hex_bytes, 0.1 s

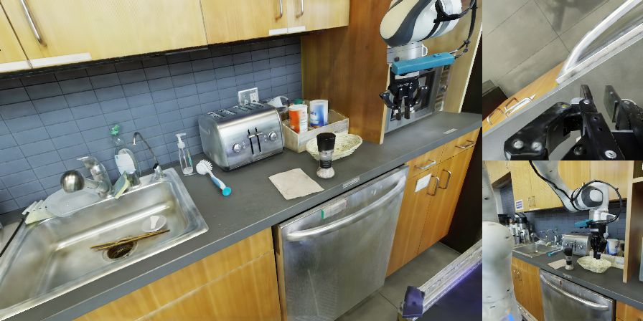R 503 266 761, 7 99 -9, -98 9 16, 20. Camera 435, -6 42 90, 99 14 0

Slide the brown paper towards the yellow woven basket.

8358587D7808804837C53
